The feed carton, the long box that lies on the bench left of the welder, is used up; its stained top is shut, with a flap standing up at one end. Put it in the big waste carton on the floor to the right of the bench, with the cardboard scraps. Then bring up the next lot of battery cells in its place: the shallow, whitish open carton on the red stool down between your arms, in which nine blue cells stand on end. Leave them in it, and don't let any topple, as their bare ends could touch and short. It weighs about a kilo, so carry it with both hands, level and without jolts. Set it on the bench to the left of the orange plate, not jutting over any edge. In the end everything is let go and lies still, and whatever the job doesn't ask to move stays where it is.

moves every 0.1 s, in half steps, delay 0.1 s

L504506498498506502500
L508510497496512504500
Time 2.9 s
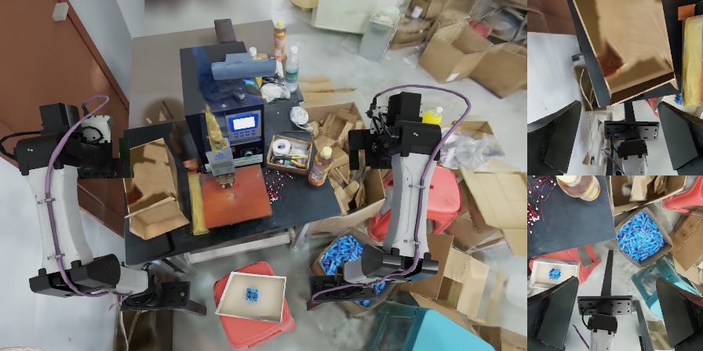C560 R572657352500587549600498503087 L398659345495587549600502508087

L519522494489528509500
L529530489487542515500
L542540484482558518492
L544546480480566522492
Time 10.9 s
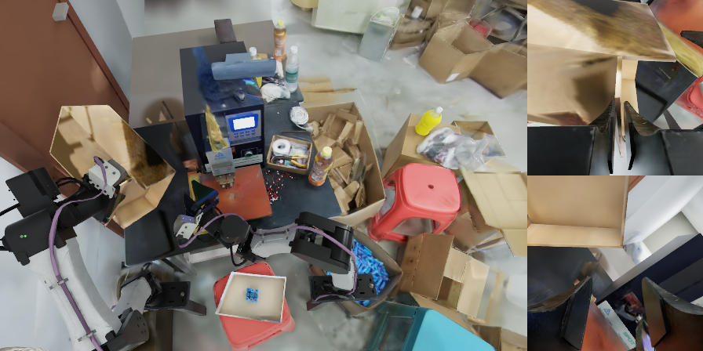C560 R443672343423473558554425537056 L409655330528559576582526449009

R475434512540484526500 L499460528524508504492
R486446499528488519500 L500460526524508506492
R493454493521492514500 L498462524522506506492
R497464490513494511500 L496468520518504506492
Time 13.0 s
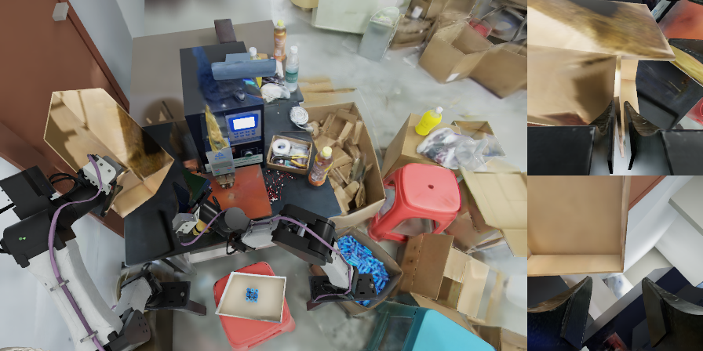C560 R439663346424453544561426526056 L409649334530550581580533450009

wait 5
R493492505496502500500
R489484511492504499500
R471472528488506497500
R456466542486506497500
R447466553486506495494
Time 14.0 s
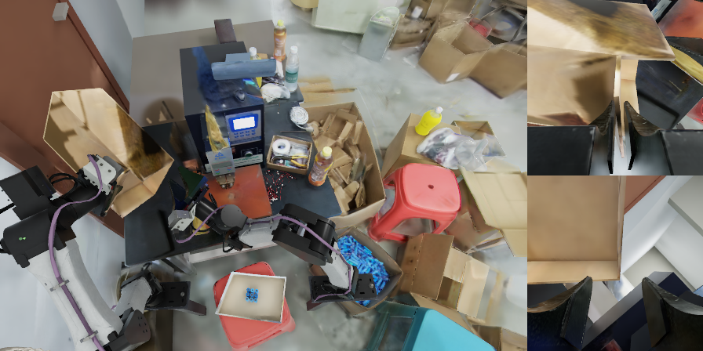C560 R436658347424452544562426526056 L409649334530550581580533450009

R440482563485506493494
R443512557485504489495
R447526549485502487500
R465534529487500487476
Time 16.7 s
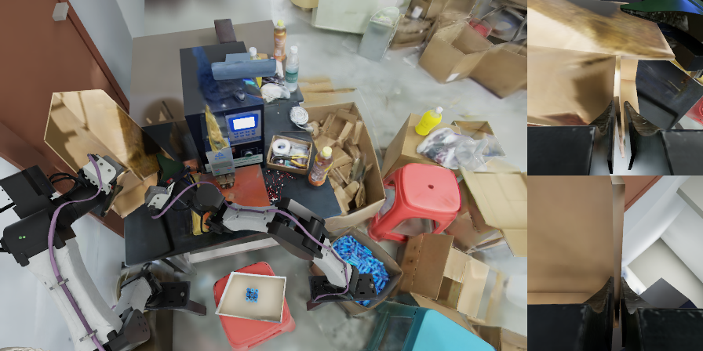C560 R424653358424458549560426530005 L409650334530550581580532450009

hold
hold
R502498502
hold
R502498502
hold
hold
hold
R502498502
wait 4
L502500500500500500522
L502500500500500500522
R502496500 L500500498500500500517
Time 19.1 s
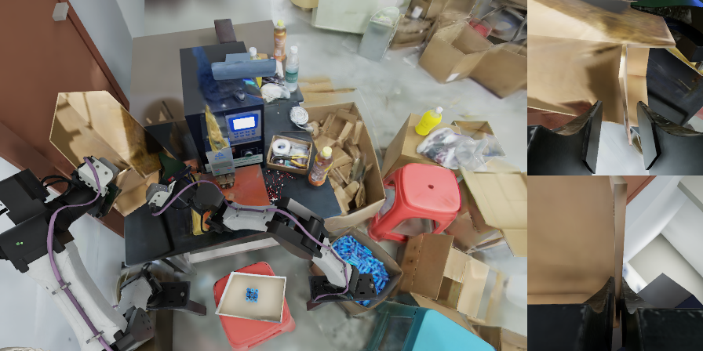C560 R425655360425458551561427530005 L405645332524547585580540455039

R501482490 L467400469527486512500
R501472484502500498496 L466398479526484506500
R506442472504502496495 L461402486524480498500
R512414459507502495495 L451404490525476492500
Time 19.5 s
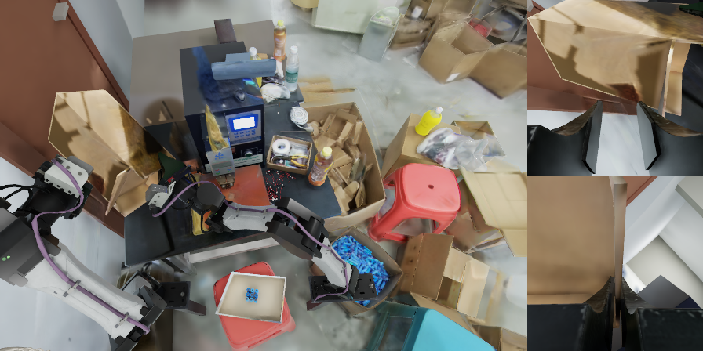C560 R425654359424458550561426529005 L395627327504535594579556475039

R531372447511500491495 L451414488523476488500
R550334440513498491496 L457420488522476484500
R579314445517496491496 L473440492518484482500
R597320448517494487495 L484458497514492483500
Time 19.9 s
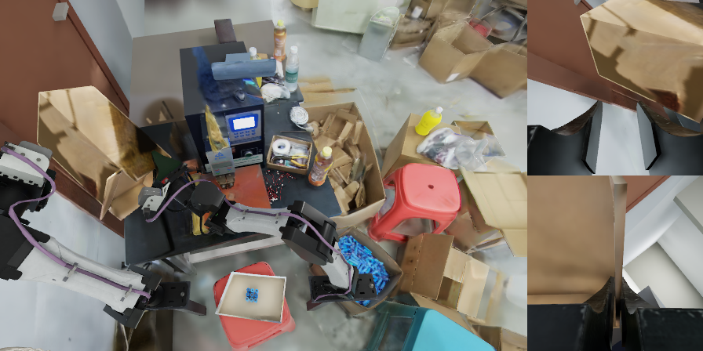C560 R428639352422458546557422525005 L384611325487522597580560497039

R610348458514492481495 L496478500509498485500
R613382468510490473495 L502494502505502488500
R618414486505494470496 L504502502503502490500
R620436501501498468496 L502504502503502492500
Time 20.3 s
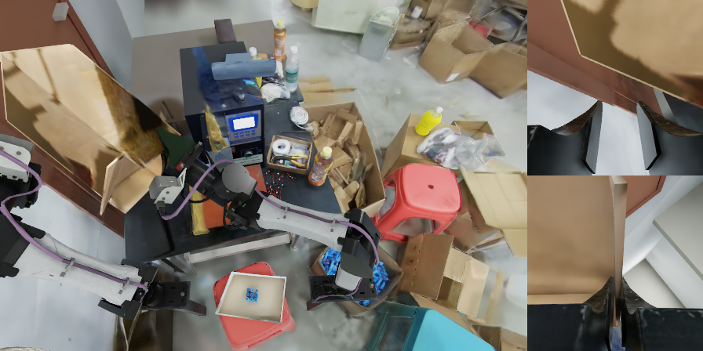C560 R446606343421452537558420519005 L383606324485519597582557502039

R622446509495504471496 L502504502503502492500
R625444513492508475495 L502504502503502494500
R635438518489514483495 L500504502
R647434521489518489496
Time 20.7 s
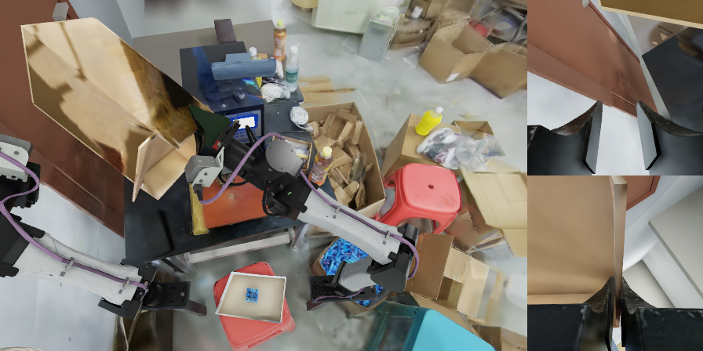C560 R467591345419456538552416515005 L383607324486518597584555502039

R656442528487526493495
R658454532485528493495
R659472540485534493496
R656486548483538492496
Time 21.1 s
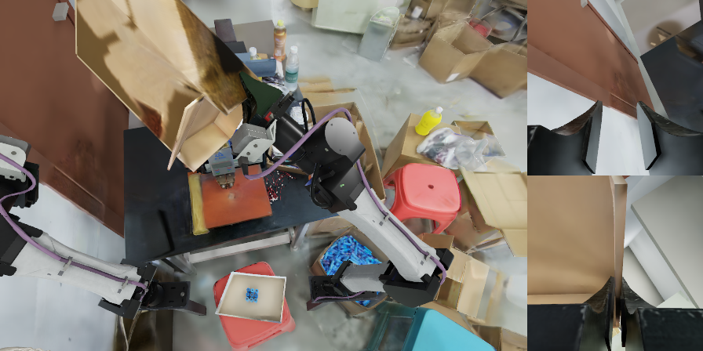C560 R493576350426454549555416505005 L383607325487518597584554502039

R655506558483542490495
R655516566483546490495
R654532572481548488496
R652538572483548486496
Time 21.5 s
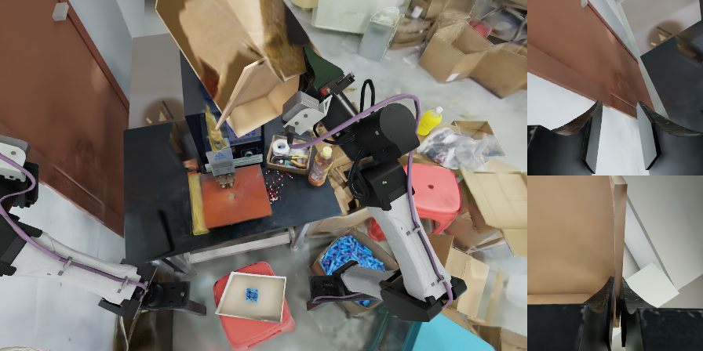C560 R521571359440455566552415491005 L383607325487518597584554502039

R648548572483544486496
R646554571483542486496
R638568577483538484495
R632588590480534482496
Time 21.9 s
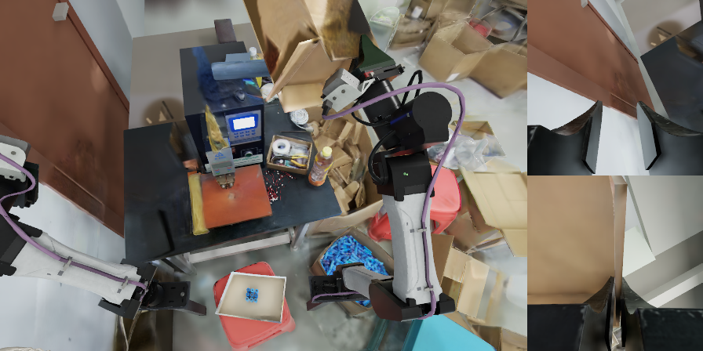C560 R548573370458460581542412479005 L383607325487518597584554502039

R627610604476530482495
R629622612475526484495
R621632607475520484496
R615632601477516484496
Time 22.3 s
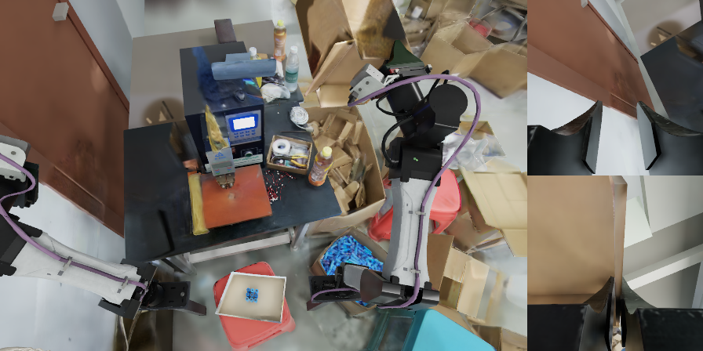C560 R570586383470470591531407480005 L383607325487518597584554502039

R602636593479510484495
R594638589481508484496
R585650586483504486495
R579658583483502486496
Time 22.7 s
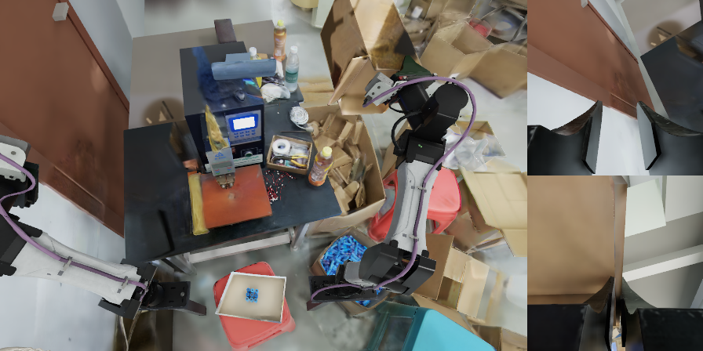C560 R587605397474482595522403488005 L383607325487518597584554502039

R569666579483498486496
R564668574483498486495
R554670569485496487495
R548674565487496487496
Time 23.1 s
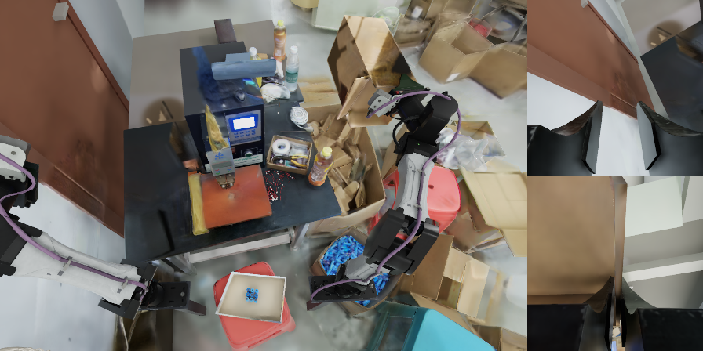C560 R598630409472491596517401496005 L383607325487518597584554502039

R541680558487494487495
R537684554487494485495
R532686547489494485495
R528688543489496485496
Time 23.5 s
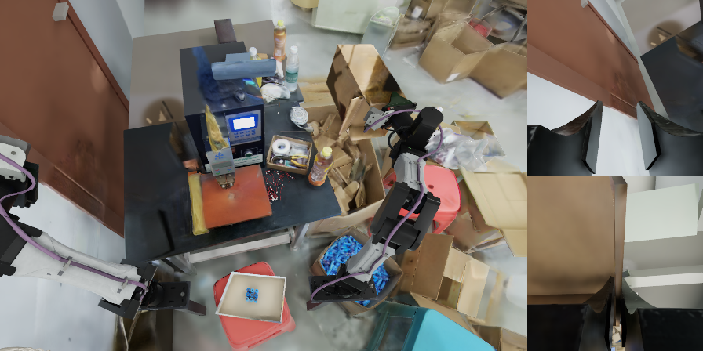C560 R603656419468499595510401502005 L383607325487518597584554502039

R525692536491496485495
R523692532491498483496
R522694526491498483496
R520696520494500481496
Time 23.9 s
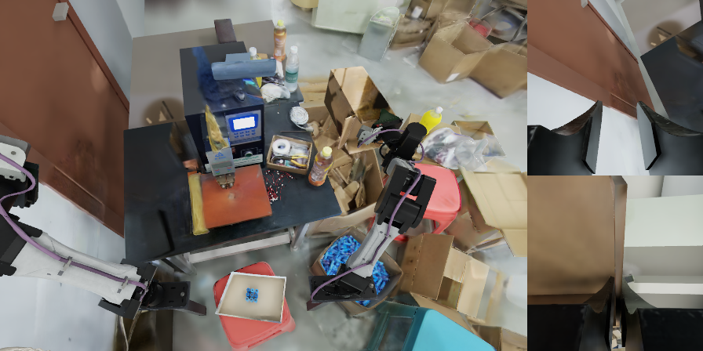C560 R606683426465504593503400506005 L383607325487518597584554502039

R519696514494500481496
R517696510496502482495
R516690503498502480495
R516678501500502478496
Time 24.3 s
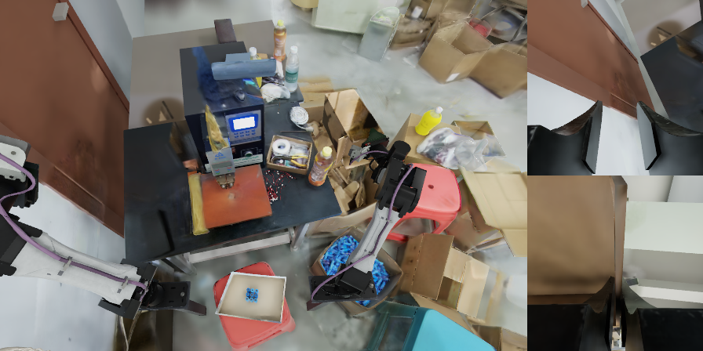C560 R607715429464511593495401509005 L383607325487518597584554502039

R514670495502504478495
R513668489502506478495
R510664483502506480496
R510662477500508482495
